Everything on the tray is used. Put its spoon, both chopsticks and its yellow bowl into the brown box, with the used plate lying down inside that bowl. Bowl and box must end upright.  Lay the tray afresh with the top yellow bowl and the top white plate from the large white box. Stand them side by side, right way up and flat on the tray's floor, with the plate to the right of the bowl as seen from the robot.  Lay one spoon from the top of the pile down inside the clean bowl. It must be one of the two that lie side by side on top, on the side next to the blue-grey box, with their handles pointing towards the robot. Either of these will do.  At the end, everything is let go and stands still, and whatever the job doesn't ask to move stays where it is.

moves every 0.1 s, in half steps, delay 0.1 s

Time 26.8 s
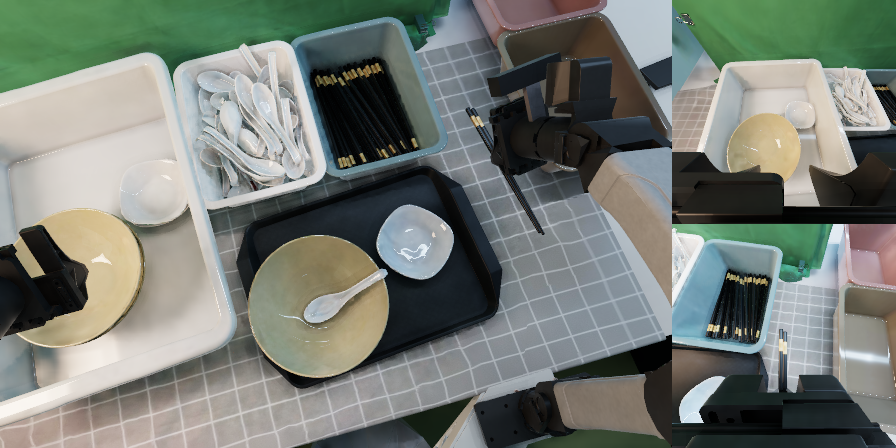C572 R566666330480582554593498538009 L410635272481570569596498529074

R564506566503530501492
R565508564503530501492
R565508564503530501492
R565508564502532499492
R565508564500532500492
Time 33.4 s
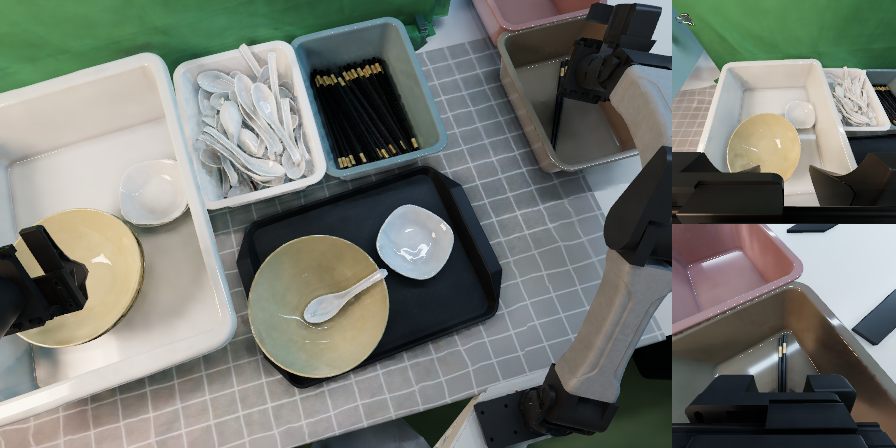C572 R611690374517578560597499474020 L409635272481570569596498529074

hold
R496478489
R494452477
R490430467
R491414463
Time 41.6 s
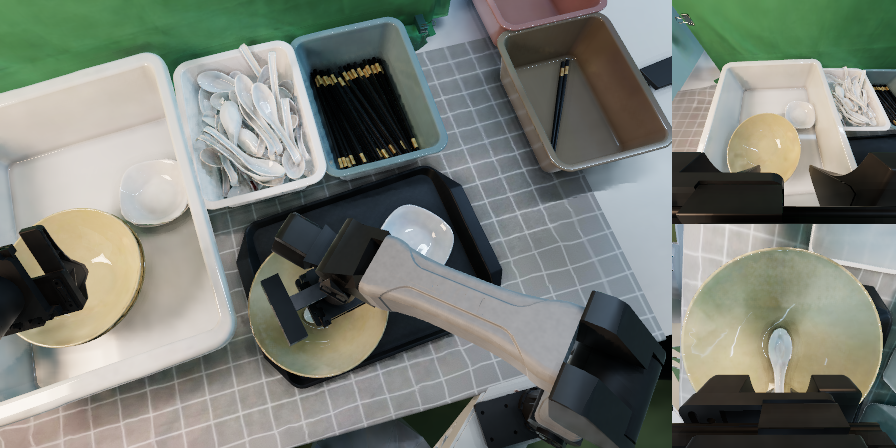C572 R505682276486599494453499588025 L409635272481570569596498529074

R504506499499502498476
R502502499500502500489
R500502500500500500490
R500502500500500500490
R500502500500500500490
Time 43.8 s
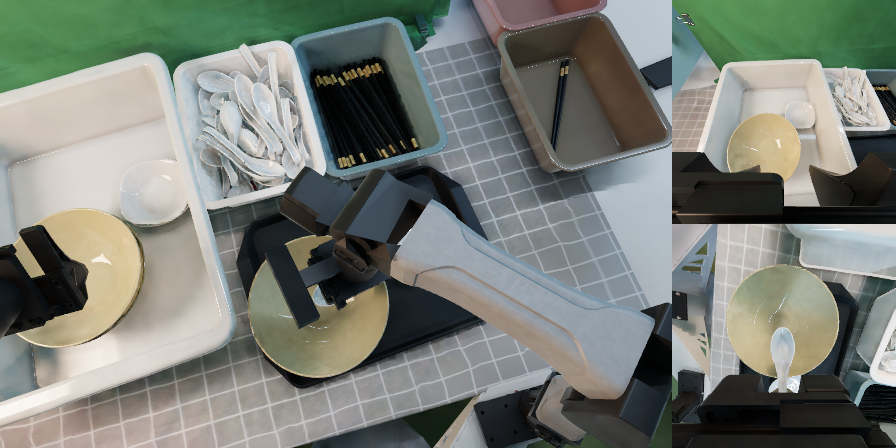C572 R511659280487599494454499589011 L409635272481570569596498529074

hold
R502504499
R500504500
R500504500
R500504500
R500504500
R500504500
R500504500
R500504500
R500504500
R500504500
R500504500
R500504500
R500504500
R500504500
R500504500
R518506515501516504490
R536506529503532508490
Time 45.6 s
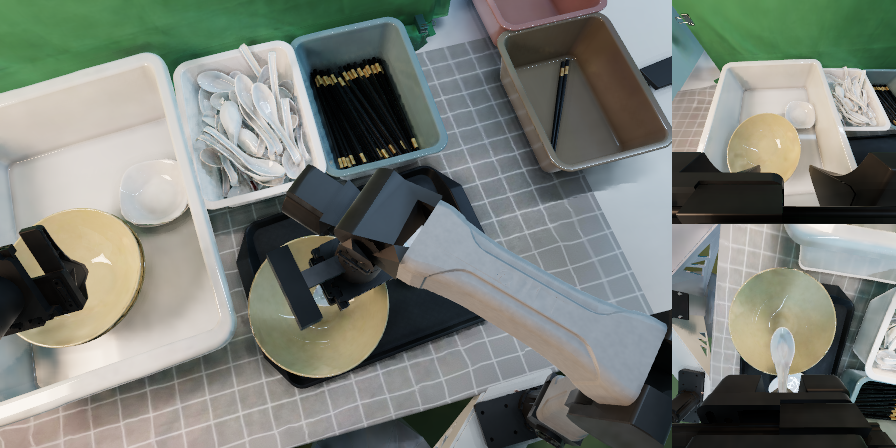C572 R512658280487599494454499589011 L409635272481570569596498529074

R551504541504546511490
R552490545508552516490
R545484543513552519490
R543486542513552519490
R543490544512554517490
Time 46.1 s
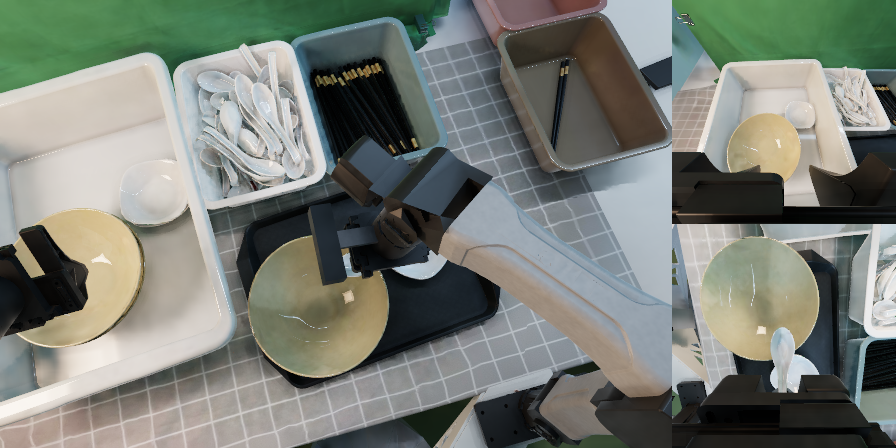C572 R523660287482598500480496598011 L409635272481570569596498529074

R545492548512554515490
R545492548512554515490
R547492547514554514490
R549492546516554514490
R549490546516554514490
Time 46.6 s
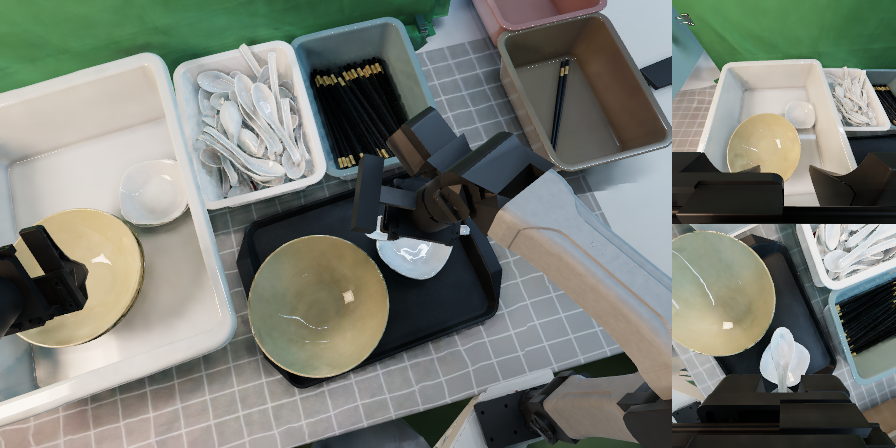C572 R535661296478597513519491598011 L409635272481570569596498529074

R547490549516554514490
R548490551516556514490
R550490550516556514490
R551490547517556511490
R551490547517554511490
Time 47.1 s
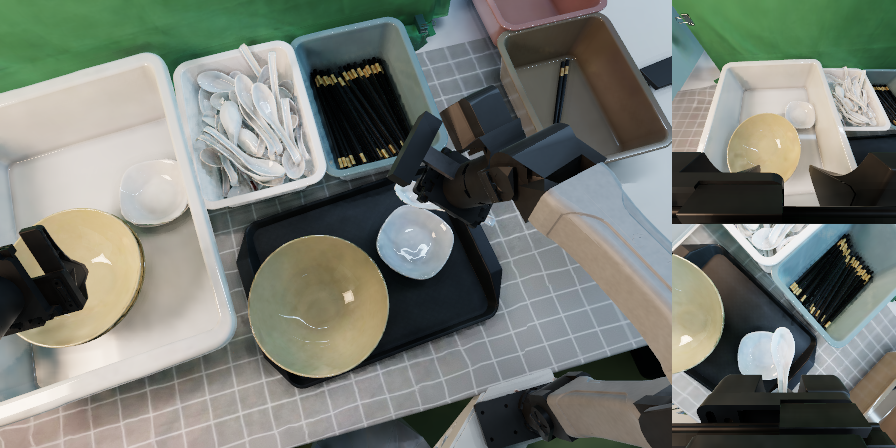C572 R545662304479595525549488586011 L409635272481570569596498529074

R551490547517554511490
R552490549519554510490
R554490549519556510490
R554488549519556510490
R554486551519556510490
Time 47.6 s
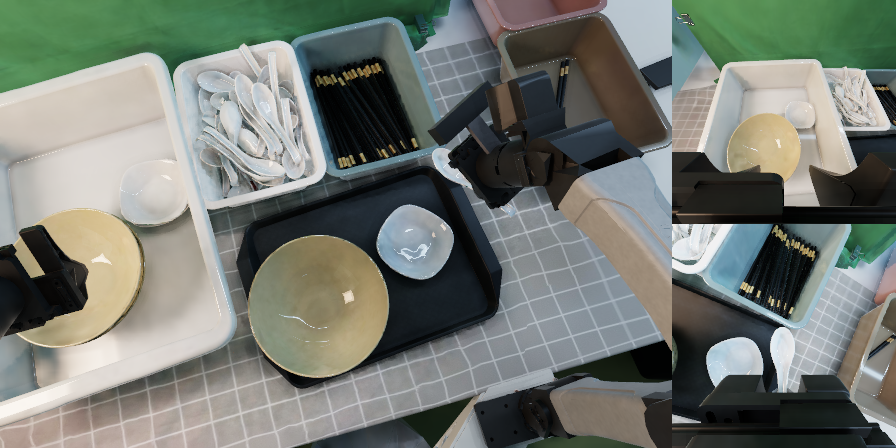C572 R556663312486592538576485564011 L409635272481570569596498529074

R554488551520556508490
R556490550518556508490
R556494550517556507490
R558498549515556507490
R557502552515556505490
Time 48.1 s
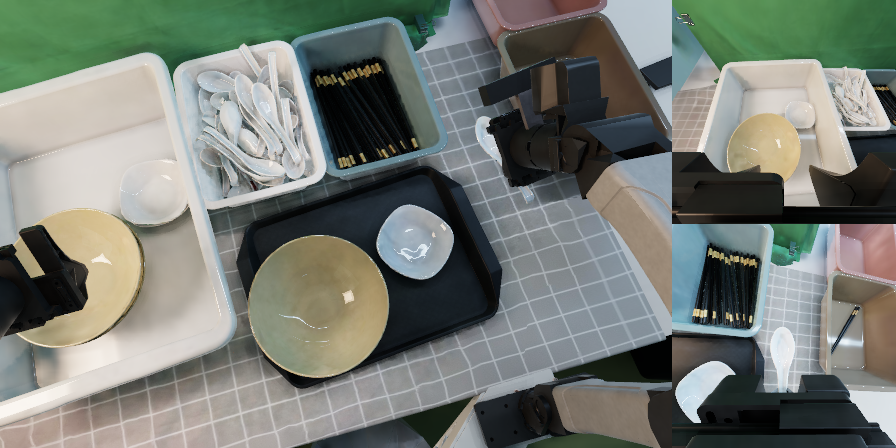C572 R569661321499587550594484529011 L409635272481570569596498529074

R558504554515556505490
R558502555517558505490
R560494559519558506490
R559486564521558505490
R560482566523558504490
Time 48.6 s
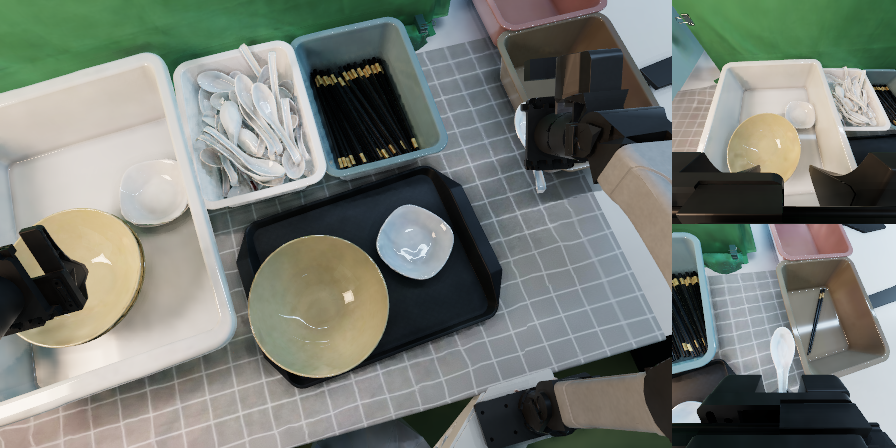C572 R579665327514585551599485498011 L409635272481570569596498529074

R559484564523558504490
R560488561522558503490
R562490559520558503490
R563488558520558501490
R563488558522558501490
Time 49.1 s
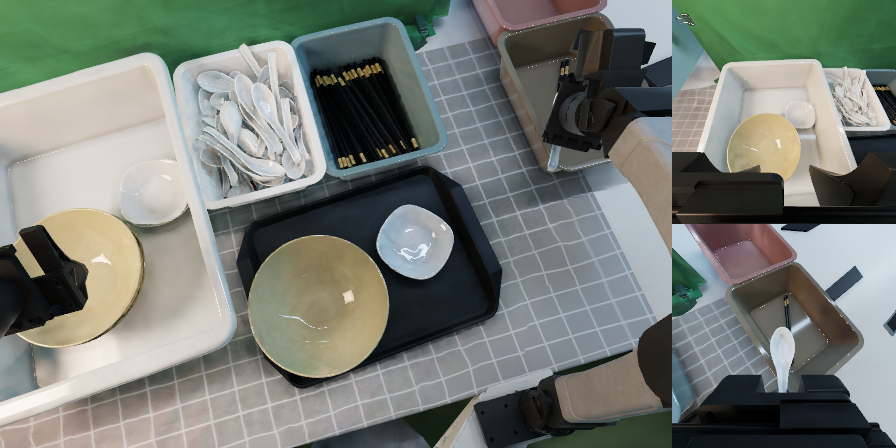C572 R591664337532580551591489460011 L409635272481570569596498529074

R565488555522560501490
R566492553520560501490
R567494550520560501490
R565512545515556501490
R562532537513552500490
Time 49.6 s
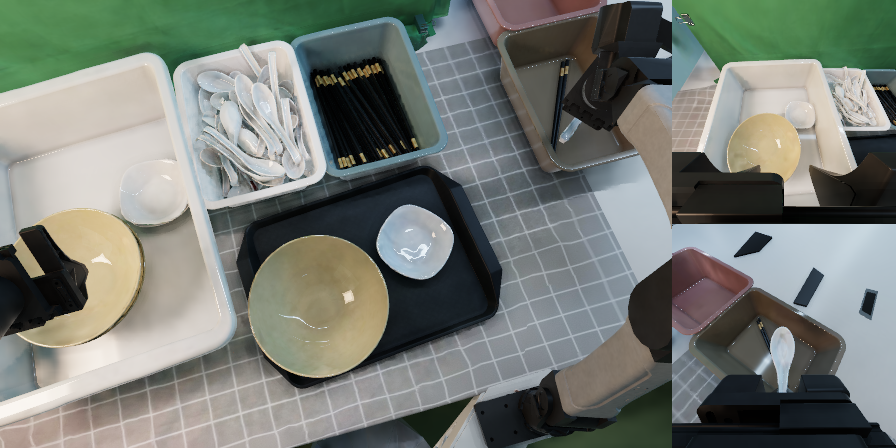C572 R603664347549574546572496431011 L409635272481570569596498529074

R551556528508538499490
R542572523504528499490
R532576523506518498490
R525574521506510498490
R519564517504506499490
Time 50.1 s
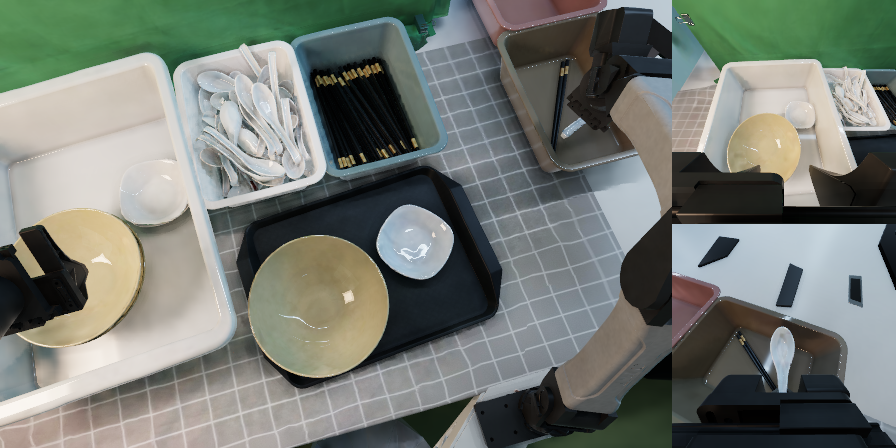C572 R610675351555574539560497420011 L409635272481570569596498529074

R515554518506504498490
R513544519506504498490
R512540515506502498490
R511540513
R511534507
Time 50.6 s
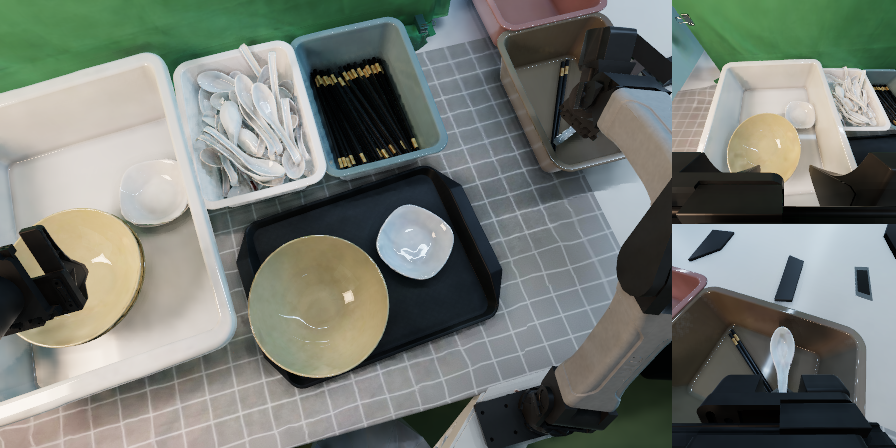C572 R612684353556573540559498419011 L409635272481570569596498529074

R508530505
R508530504
R506532504
R505536502
R504538501
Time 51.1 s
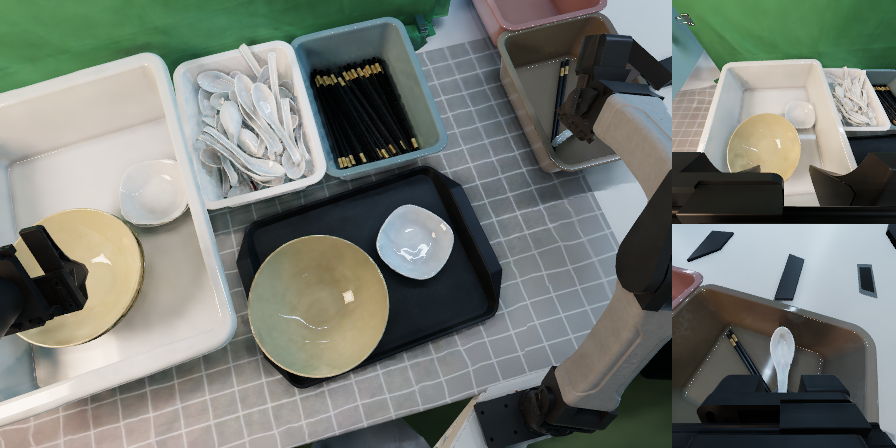C572 R612687354556572540559500419011 L409635272481570569596498529074

R504530499
R504524499
R504516501
R504516501
R504516499498502501514
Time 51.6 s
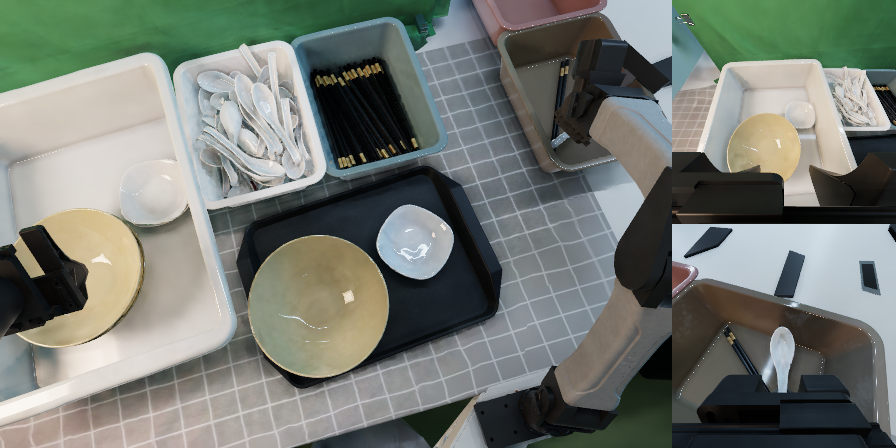C572 R612689354556572540559499419011 L409635272481570569596498529074

R504516499498502501511
R504516499498502501510
R504512499
R502506499
hold
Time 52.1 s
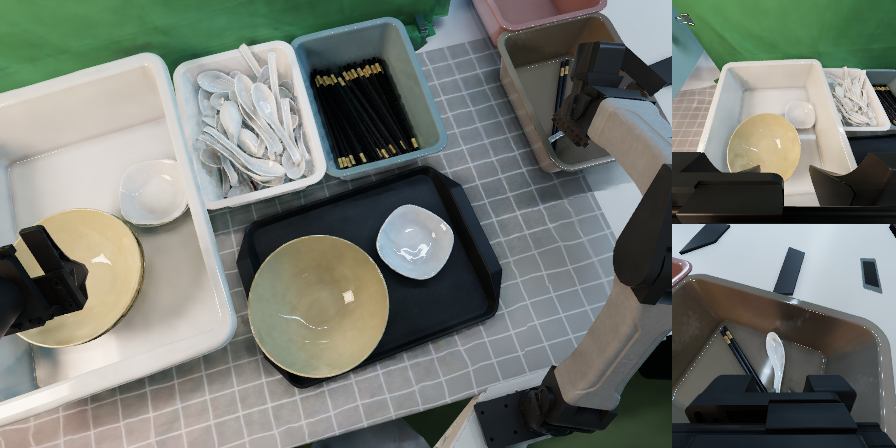C572 R613691353556573539558499419020 L409635272481570569596498529074

hold
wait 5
R488474496 L497512516500504489494
R476450492 L494522532499508479494
R464426490 L490534548500512470492
R458398490 L491534558500516464500
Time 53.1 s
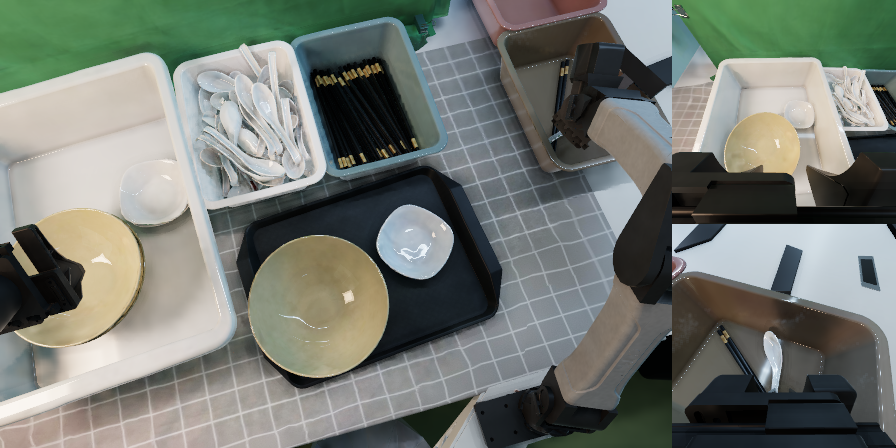C572 R612692351557574536557496418020 L408639275486572568595491529065

R452372496506498498500 L497528563505518462490
R451356499510498498500 L502518565510520462500
R453360487509498501500 L504514564510520462489
R453374475506496504500 L502516565510520462500
R450400454505490513500 L500518566510520462490
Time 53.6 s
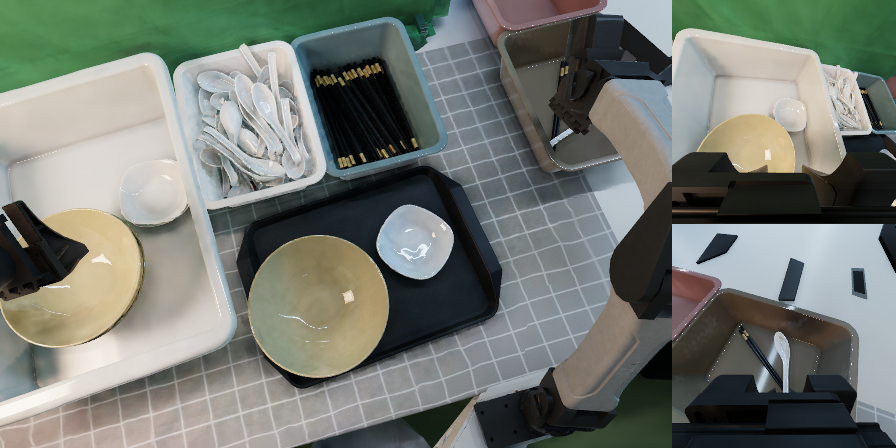C572 R604676352556573539558498419020 L406647284507574567593471523048

R443418442506484521500 L499520562507520461500
R436442429506474534500 L501520561507520461490
R432466423507468542500 L500520559507520461500
R430482423506462547500 L503522554507520461489
R432486431509460548500 L501524551505520460500
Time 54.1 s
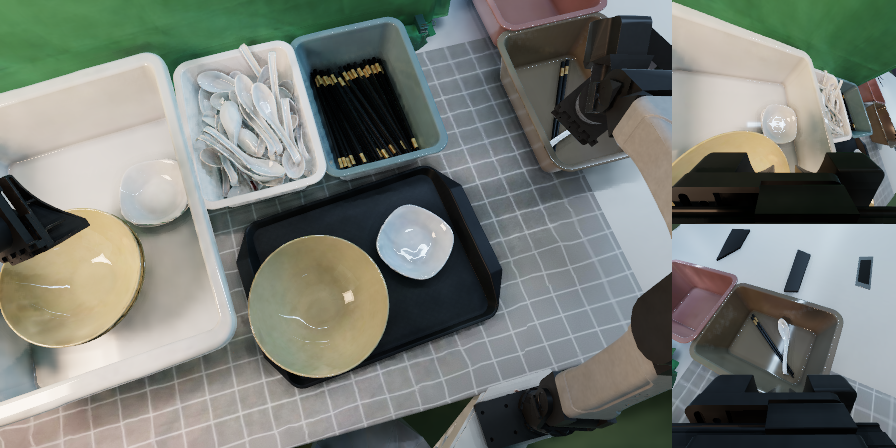C572 R595667340541580544565509424020 L403653296529569566585450515032

R435482438511460549500 L501524549505518460490
R431476444516458550500 L500526547502518459500
R428472443516458550500 L503524537501518461492
R428472441516456550500 L503520533500516464500
R427472439516456550500 L507510514499512475500
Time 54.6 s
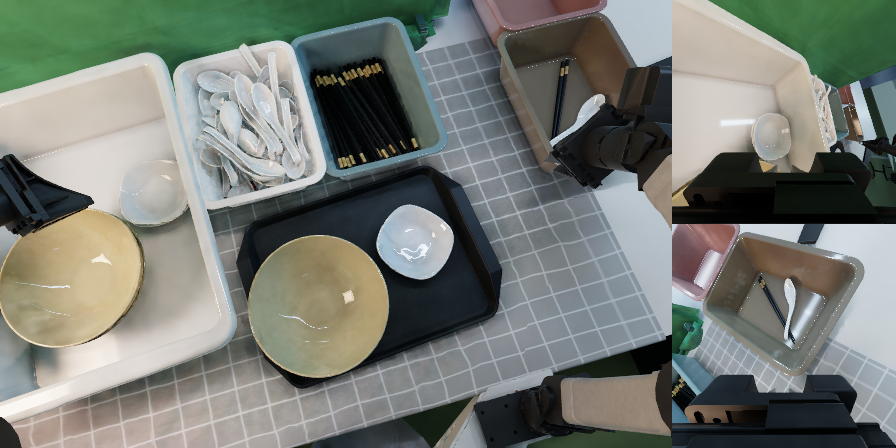C572 R587669325508587549571530436020 L401660307549559564573432507018

R426474437514456550500 L510502503500508483500
R425476434513456548500 L509496495500504489500
R424476432513458548500 L505496496502504493500
R423480428512460545500 L503498497501502496500
R425484427511462543500
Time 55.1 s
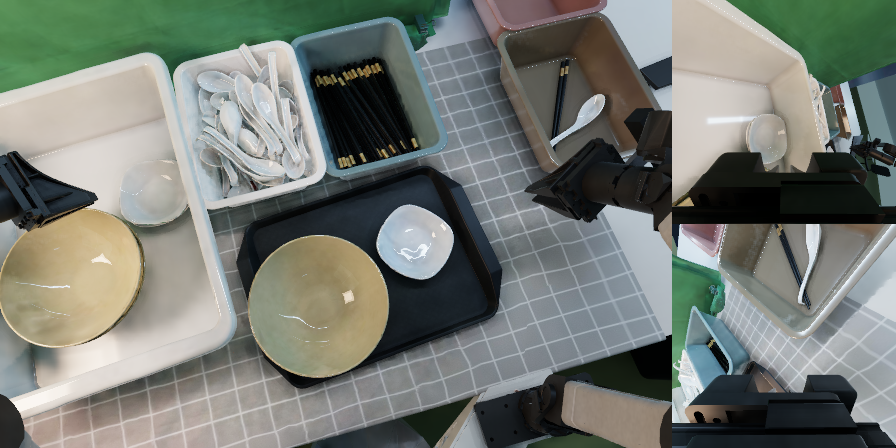C572 R575670310470582549569554451020 L403661308556555562568426504017

R424488430509466537500
R424492432508468535500
R426498435508472529505
R428500443509476524505
R447492464512482517500
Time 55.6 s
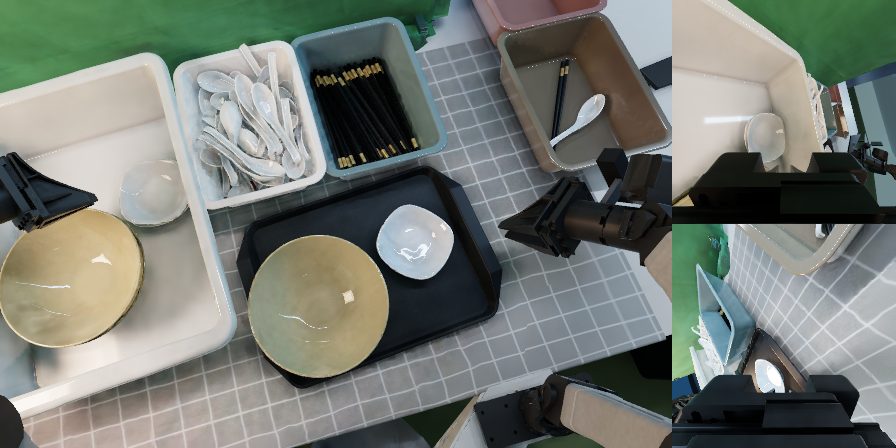C572 R563675296448575541562566458025 L403660308557554562567426504017

R452490473512484515500
R459488481513488512500
R458492479511488513500
R462492478509490512500
R467488484508492510500
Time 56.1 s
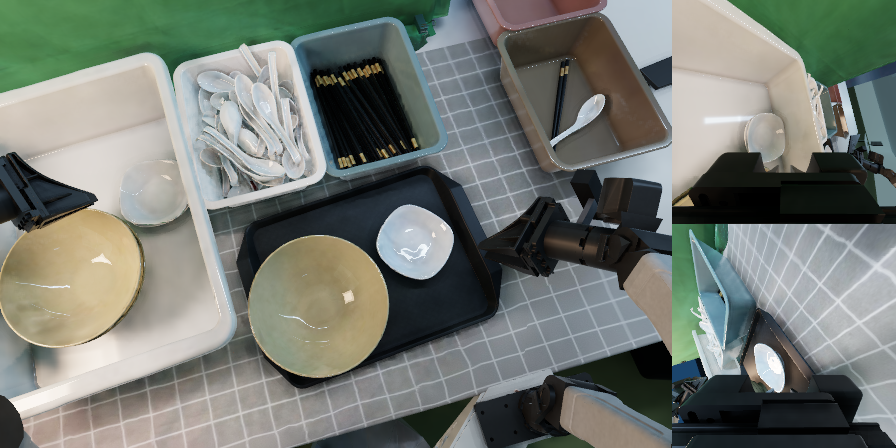C572 R557678290441572538561570462025 L403660308557554562567426504017

R470486487510492509500
R473484491510494509500
R475486490507494508500
R477486489507494508500
R476486487507492508500
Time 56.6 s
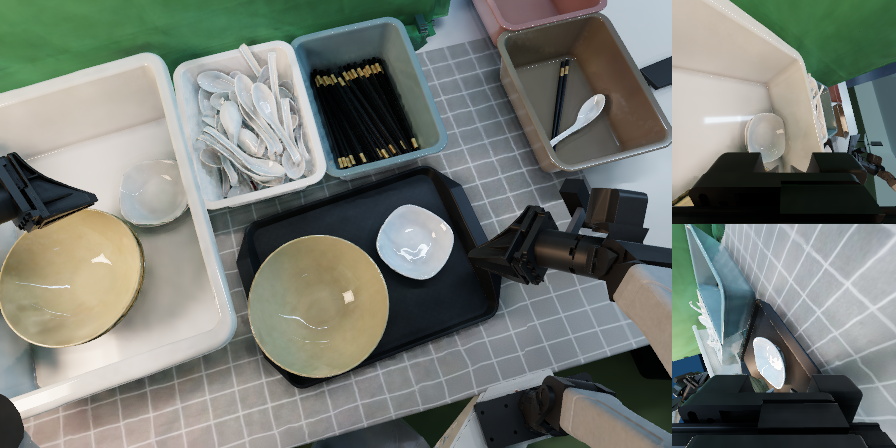C572 R554679288439570537560571463025 L403661308557554562567426504017

R480486490507494508500
R483484493508494505500
R486482497508494505500
R487480498508494505500
R489482498508496505500
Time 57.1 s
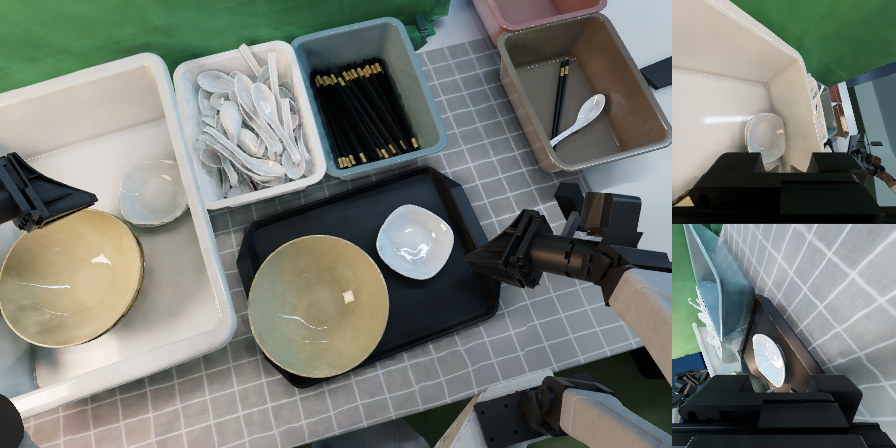C572 R552679286438570536559572463025 L403661308557554562567426504017

R489482498508496505500
R489484500506496504500
R493490498
R496496499
hold
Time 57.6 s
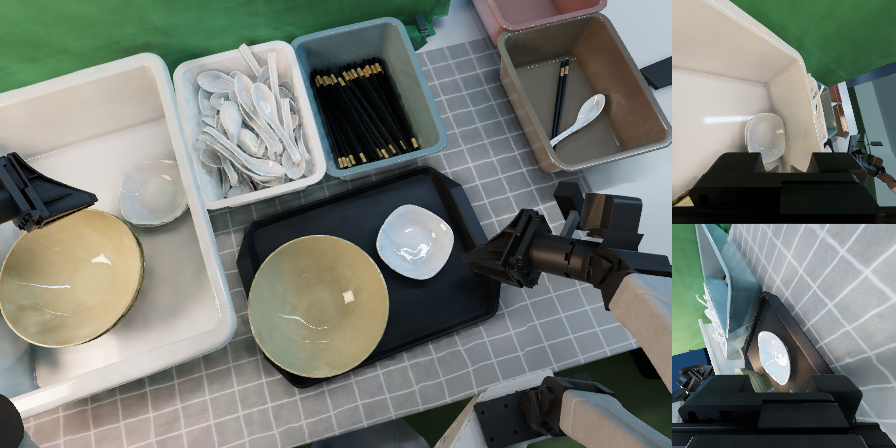C572 R551677286436567537558574467025 L403661308557554562567426504017

hold
hold
R494520506 L495512517502502499500
R486540514 L490524531
R479554518500498500500 L486536543504502499500
R479560518 L488542545
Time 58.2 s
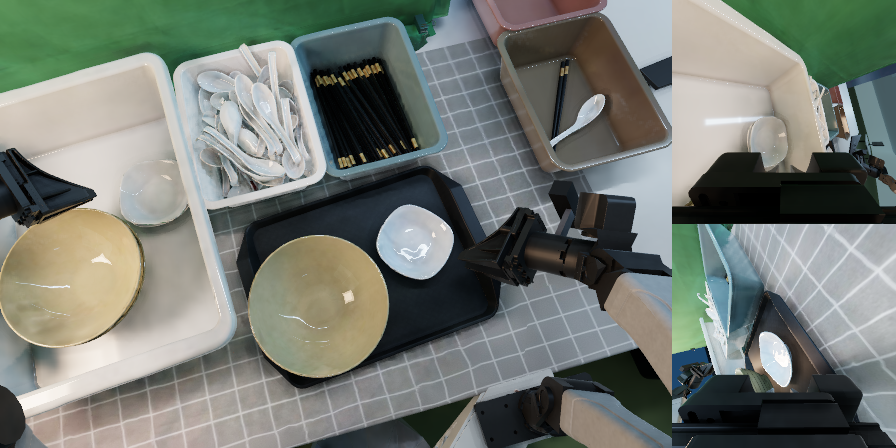C572 R549679287434566536558575468025 L401662311556554563567426503017

R481548524 L487540547506502498500
R485536529505504496500 L489532551508502499500
R487530528504506494500 L491528552508504499500
R488530526502506495500 L497526550508504497500
R489532521501506496500 L502528542506504498500
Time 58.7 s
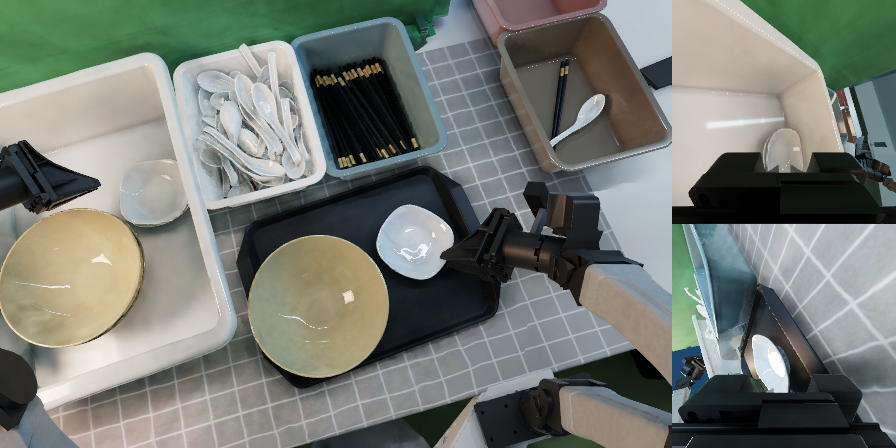C572 R544686289433565535558576469025 L396672320556553564568426501017

R488534519500506494500 L506532530
R495528515500506494500 L507530521
R502520510500506494500 L506528517
R507516508498506494476 L508524510
R508516504498506494476 L510524509
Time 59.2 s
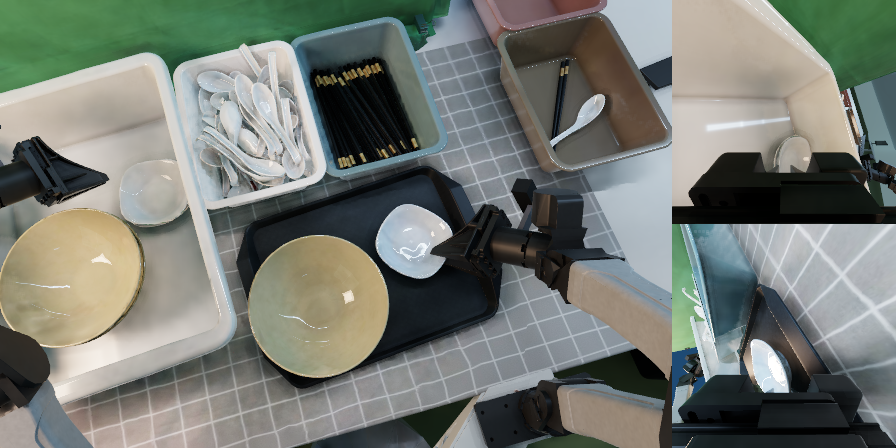C572 R541688292433565536558576470018 L395678324557553563568426500017

R507516502498506494489 L511526507
R507516502499504496500 L514534503
R504512501 L513528502500502494500
R503508503 L513522500498502494500
R503476501 L513516500498502494500
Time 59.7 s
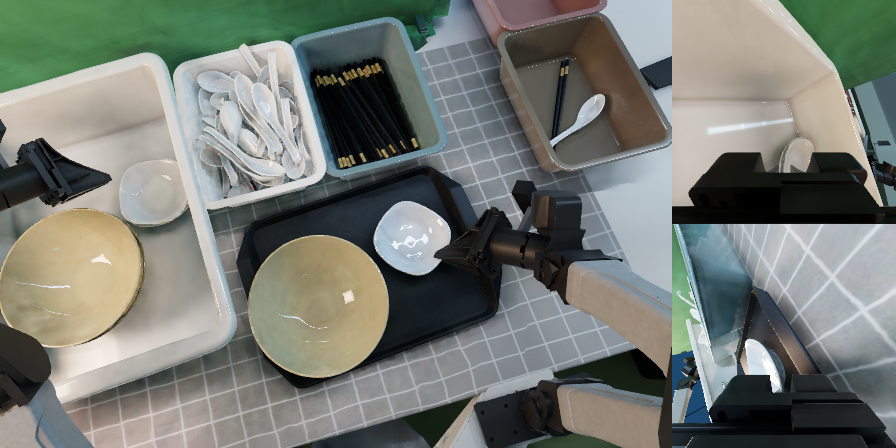C572 R541690292435566537558575468002 L395681325556552565569427499017

R504450499 L514514497498502494500
R503422497 L514512497498502494500
R501406504 L514512497498502494500
R499422504 L512510498
R501436496 L509504501
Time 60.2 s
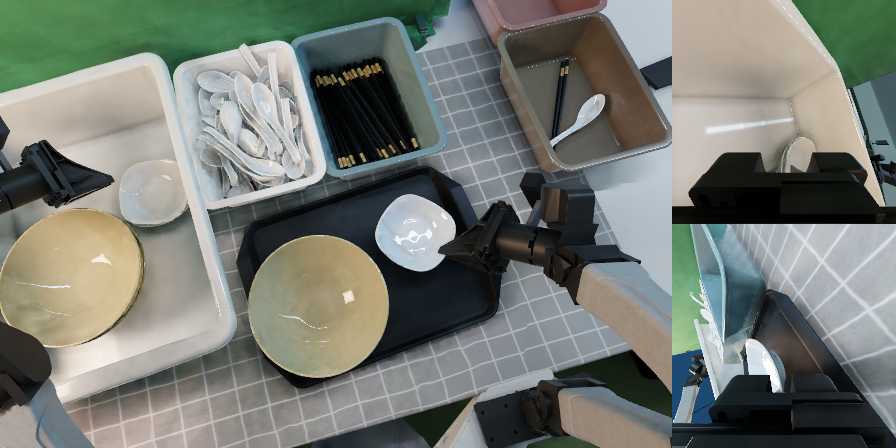C572 R542681293435566538559575469002 L396682325557551564568426499017

R502450487492500501499 L504502501
R500450489494500500499
R501446496
R500452500
R500456500
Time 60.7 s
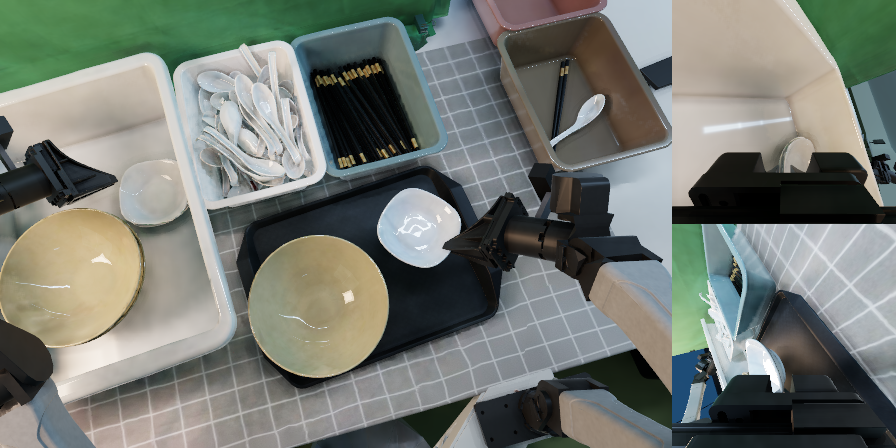C572 R542674292436567536559574467002 L397682325558551564567425498017

R499460498
R500460500
R500456500
R501454502
R501458502
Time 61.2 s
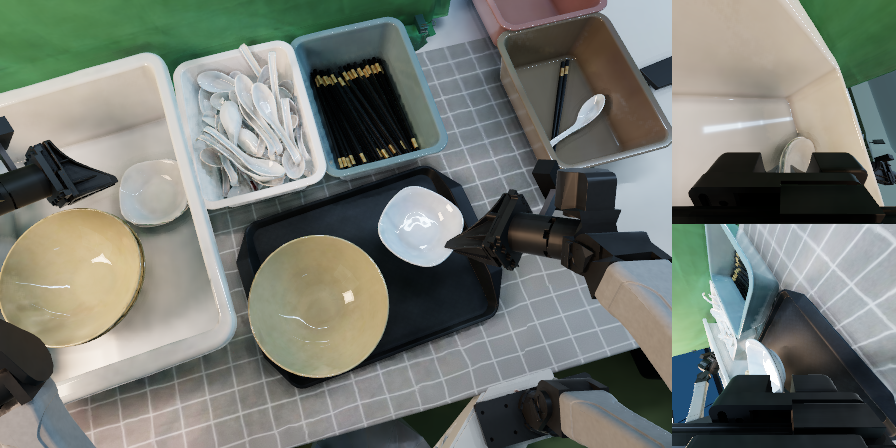C572 R542671291436568535559573466002 L397683325558551564567425498017

R501466502
R500472500
R500474500
R499474503
R499474504
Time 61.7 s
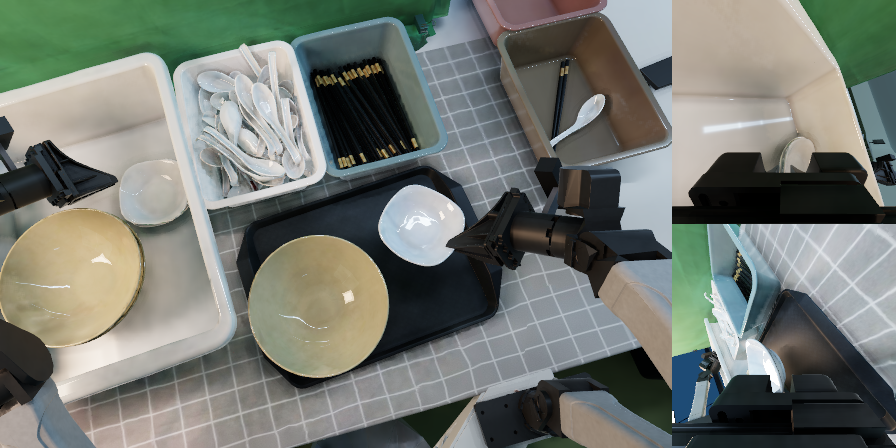C572 R542669291436568535559573466002 L397683325558551564567425498017

R499476504
R499484504
R500492500
hold
hold
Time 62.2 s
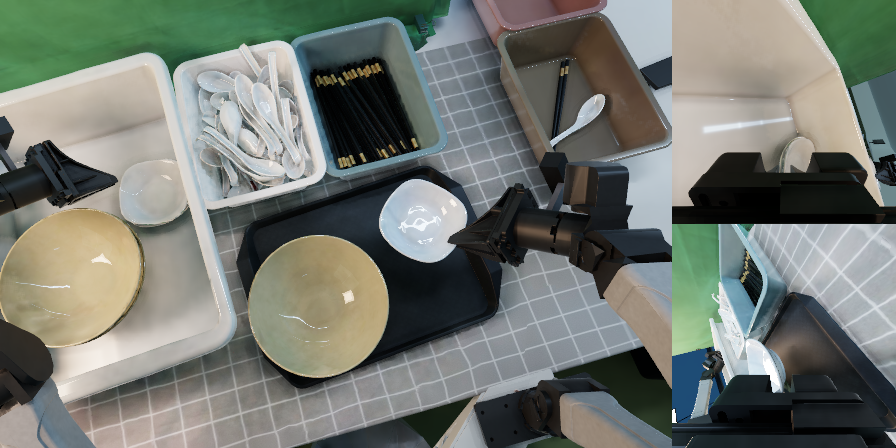C572 R542666292436567537559574468002 L397683325558551564567425498017

hold
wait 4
R475498484499490496498 L504502501
R452498468495482493499 L507502502
R434498454494476489499 L509500501
R429502449493476486499 L510496505501502502500
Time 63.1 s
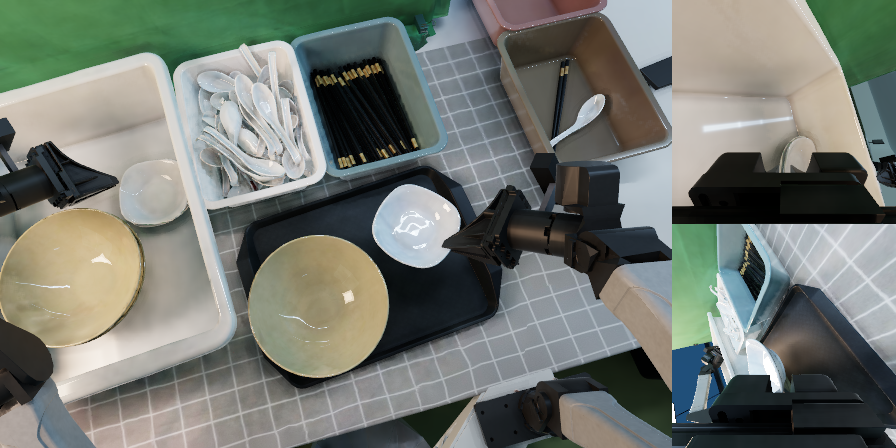C572 R538665289434568532561574471002 L397684325559551563566425499017

R436504451491480482499 L512492509
R439506454493482479498 L514488510
R439508456493484479499 L514488510503502503500
R439512456493484479498 L512488509
R440520458492486477498 L510488509503502503500
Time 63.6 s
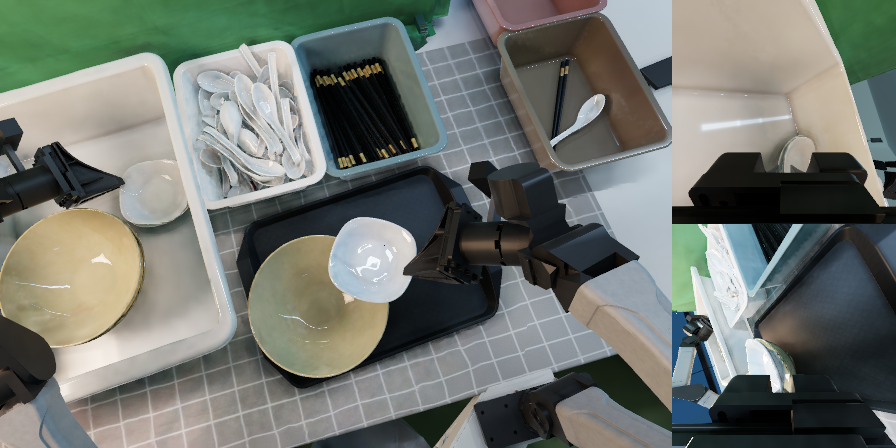C572 R521663277434573516572568486002 L399684325560551562566425499017

R440522458491486476498 L512490509
R438528463494486477498 L511488507
R437534467496488478499 L511488507
R444556480498494482499 L509488507
R450572492498500484499 L508490505
